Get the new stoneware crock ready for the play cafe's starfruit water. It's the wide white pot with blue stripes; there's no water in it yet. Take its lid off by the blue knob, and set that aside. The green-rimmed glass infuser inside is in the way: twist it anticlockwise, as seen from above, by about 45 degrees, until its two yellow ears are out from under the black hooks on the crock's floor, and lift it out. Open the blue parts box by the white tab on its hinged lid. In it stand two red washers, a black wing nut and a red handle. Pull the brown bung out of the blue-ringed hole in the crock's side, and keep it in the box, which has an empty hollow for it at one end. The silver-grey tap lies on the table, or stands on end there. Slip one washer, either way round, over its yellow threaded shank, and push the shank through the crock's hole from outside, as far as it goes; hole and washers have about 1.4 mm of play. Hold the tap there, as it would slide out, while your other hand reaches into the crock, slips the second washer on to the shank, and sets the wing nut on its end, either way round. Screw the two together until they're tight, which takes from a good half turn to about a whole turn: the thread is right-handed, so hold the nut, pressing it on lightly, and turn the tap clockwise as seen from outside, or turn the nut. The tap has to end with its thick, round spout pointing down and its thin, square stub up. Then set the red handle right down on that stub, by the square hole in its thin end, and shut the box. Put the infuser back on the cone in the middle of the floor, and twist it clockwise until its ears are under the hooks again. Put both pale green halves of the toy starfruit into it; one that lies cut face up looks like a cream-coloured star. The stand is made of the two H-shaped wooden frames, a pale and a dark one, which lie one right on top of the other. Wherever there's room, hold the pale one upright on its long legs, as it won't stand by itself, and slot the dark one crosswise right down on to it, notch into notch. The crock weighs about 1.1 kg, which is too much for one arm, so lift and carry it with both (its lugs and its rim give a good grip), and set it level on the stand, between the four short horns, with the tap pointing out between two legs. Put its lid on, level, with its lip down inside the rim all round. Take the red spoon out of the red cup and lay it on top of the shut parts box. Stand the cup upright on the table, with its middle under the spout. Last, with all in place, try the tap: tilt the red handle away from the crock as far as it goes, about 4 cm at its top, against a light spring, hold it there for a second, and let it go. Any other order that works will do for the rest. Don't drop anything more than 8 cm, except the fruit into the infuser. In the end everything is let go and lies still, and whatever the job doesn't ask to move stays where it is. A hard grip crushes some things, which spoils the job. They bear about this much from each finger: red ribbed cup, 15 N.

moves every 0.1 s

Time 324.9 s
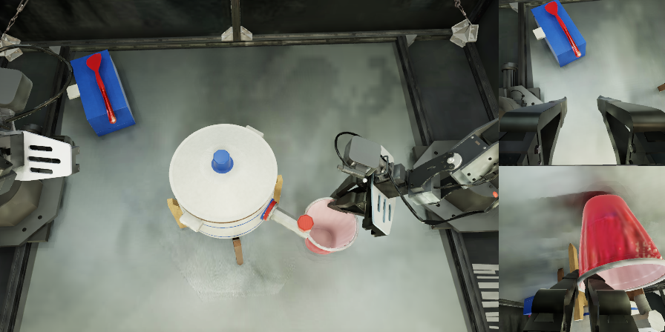C564 R529668316430571511470485406003 L425642330508574567401500512031

R481502494499500499500
R480501494
R480500494
R486499496
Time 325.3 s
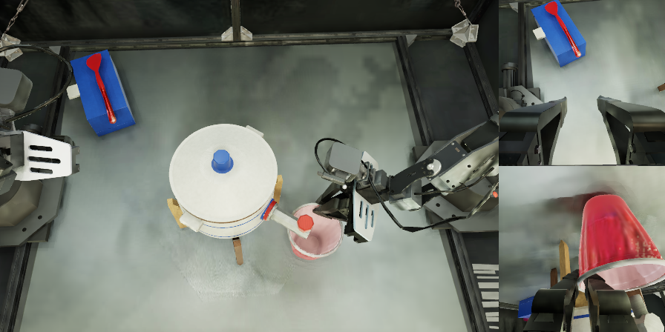C564 R522668313431572511470485406003 L425642330508574567401500512031

R488499497
R489500497
R489500497
R493499498
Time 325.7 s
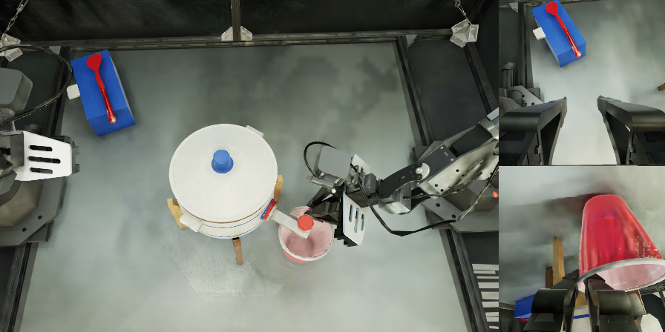C564 R519669312431572511470485406003 L425642330508574567401500512031

R494499498
R493499498
R495499499
R497500499
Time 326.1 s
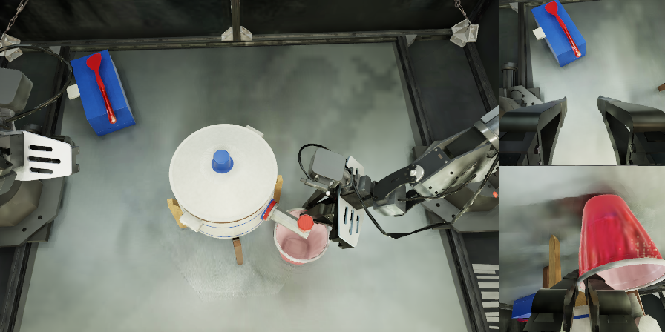C564 R517669312431572510471486405003 L425642330508574567401500512031

R499502499
R499503500
R500503500
R501502500
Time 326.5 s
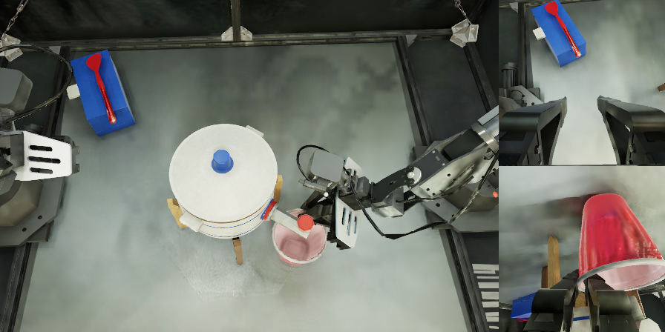C564 R516669311430571510471485405003 L425642330508574567401500512031

R502502500
R502502500
R502502500
R502502499
R503502500
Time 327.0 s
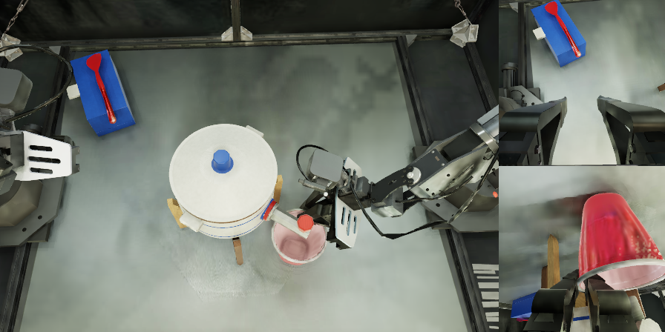C564 R516669312430571510471485406003 L425642330508574567401500512031

R503502500
R502502500
R502502500
R502502500
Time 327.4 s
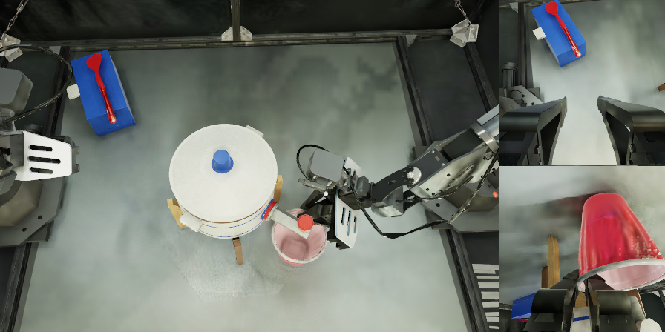C564 R516669312430571510471485406003 L425642330508574567401500512031

R502501500
hold
hold
R501501500500500499514
R500501500500500499514
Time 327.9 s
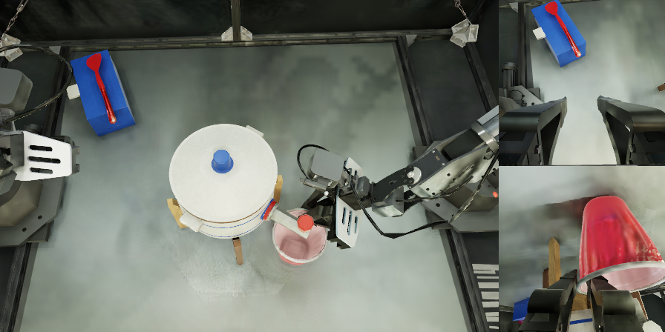C564 R517670312431572510470484406012 L425642330508574567401500512031

R499499500500499500509
R498498500
R498498501
R499498501
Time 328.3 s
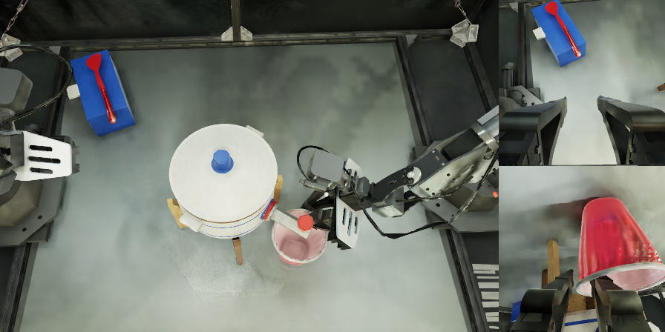C564 R517670311431572510471484406017 L425642330508574567401500512031

R499498500
R502495500
R504492500
R510487499
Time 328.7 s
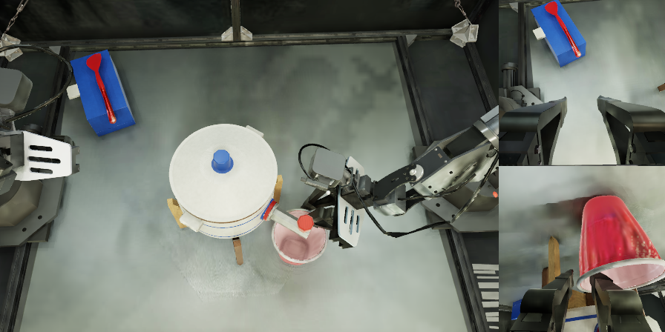C564 R517668312431572510470484406017 L425642330508574567401500512031

R515484497
R518483494
R518483494501499499500
R516477495505497498500
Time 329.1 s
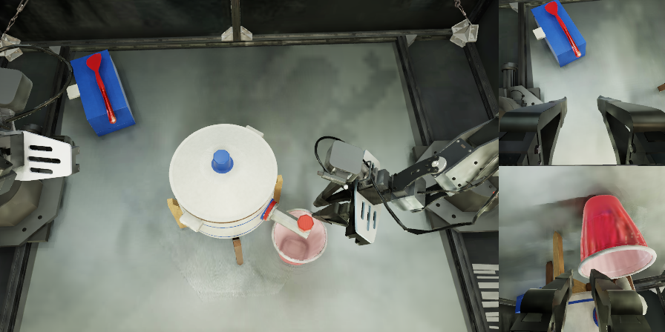C564 R523662311431572511471486405017 L425642330508574567401500512031

R515473497508496498500
R511460496511494497483
R509451497513493495484
R509446497513492492494
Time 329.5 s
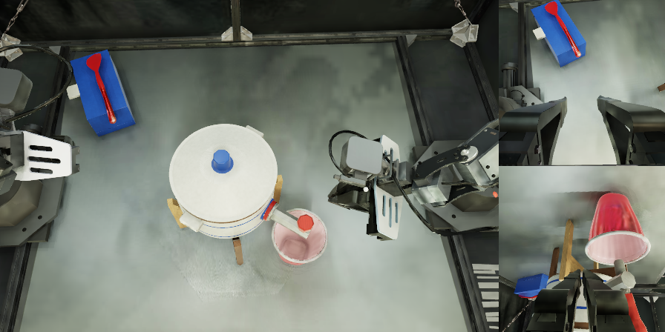C564 R527650312434573517479504402000 L425642330508574567401500512031

R509443497512492490500
R510443497511492487500
R510443497509491486500
R506452496507490485500
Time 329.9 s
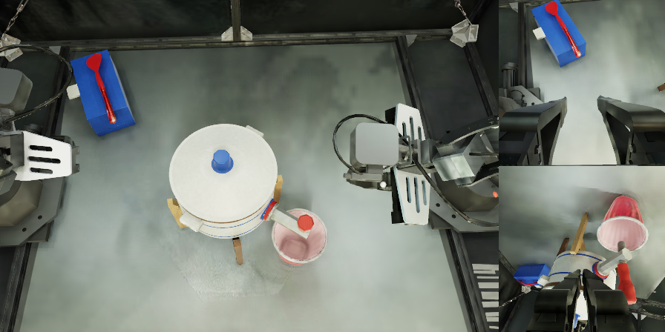C564 R530632311444580522494522403000 L425642330508574567401500512031

R503461496506490484500
R497475496504490484500
R494485496503490484500
R490492495502488485500
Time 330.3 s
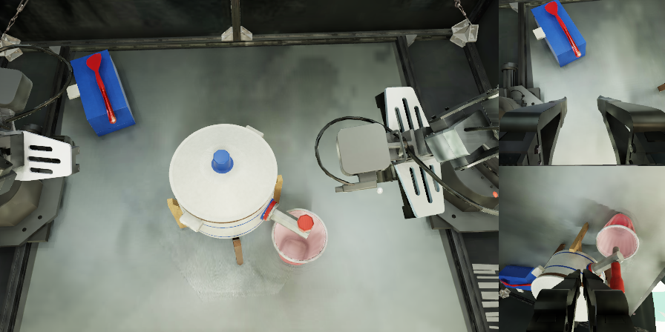C564 R530625309459589521514529405000 L425642330508574567401500512031

R489495495502487485500
R488496494500487486500
R489497494499486487500
R488497494498485488500
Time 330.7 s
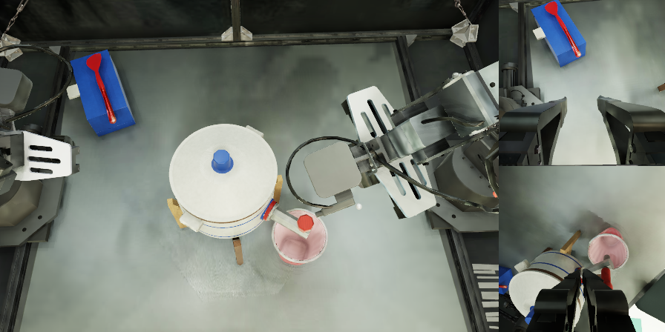C564 R528626307472595517537527411000 L425642330508574567401500512031

R488497494498485488500
R488497494497485488500
R488497494496484489500
R482501492495483490500
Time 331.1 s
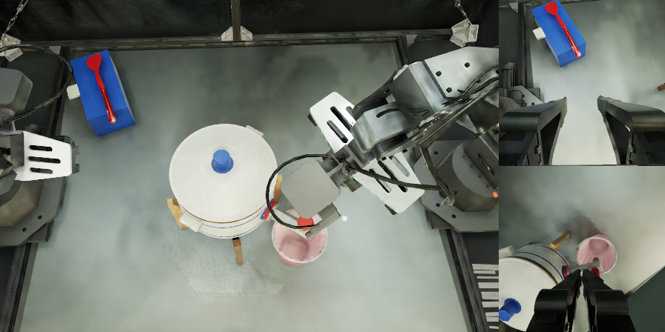C564 R524627304485598511559518421000 L425642330508574567401500512031

R476505490494483491500
R470510488493484492500
R467513487493486494500
R474510490495490496500
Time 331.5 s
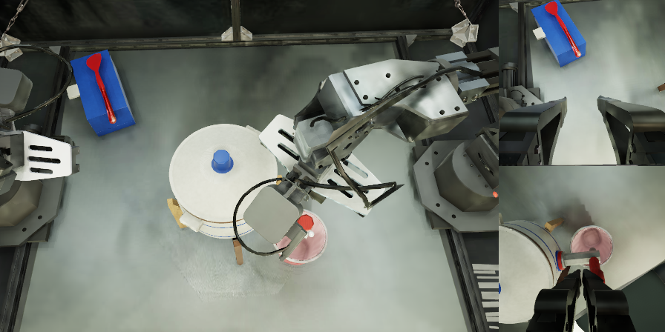C564 R516632300494600503575506434000 L425642330508574567401500512031

R480511492496493498500
R484512492496494498500
R485512493496495499500
R490510495497497500500
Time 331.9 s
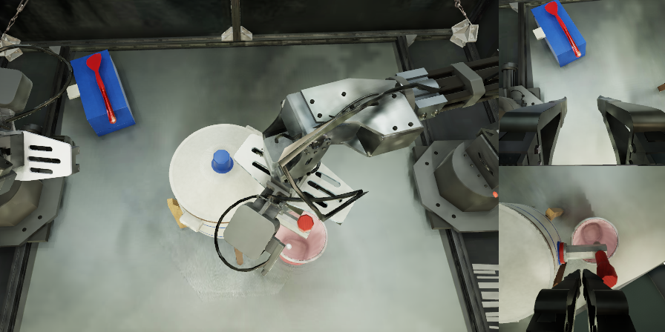C564 R511638298498600500580501439000 L425642330508574567401500512031

R494509496
R497507497
R499509498
R500507498
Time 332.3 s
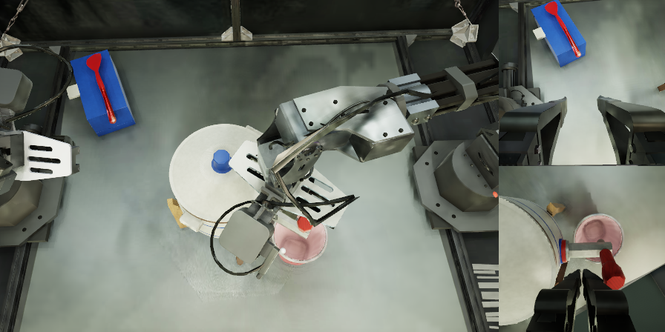C564 R509641297497600499580502440000 L425642330508574567401500512031

R501507498
R501508499
R501507499
R501503499
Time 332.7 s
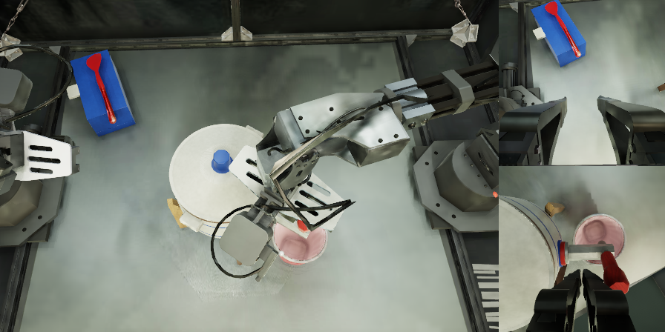C564 R509644297497600499580502440000 L425642330508574567401500512031

R501500498
R501499498
R502499498
R501498499
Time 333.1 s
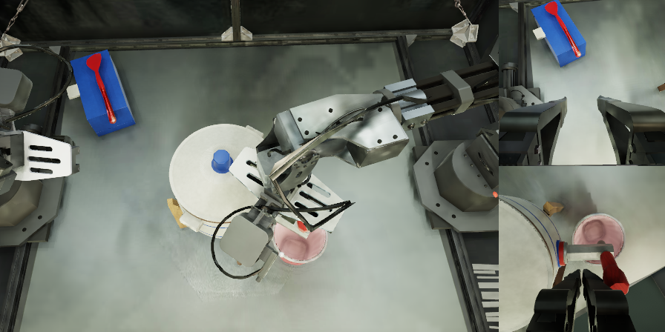C564 R510644297498600499580501440000 L425642330508574567401500512031

R501497499
R501497500
R500498500
R500498500
R501498500
R500498500
hold
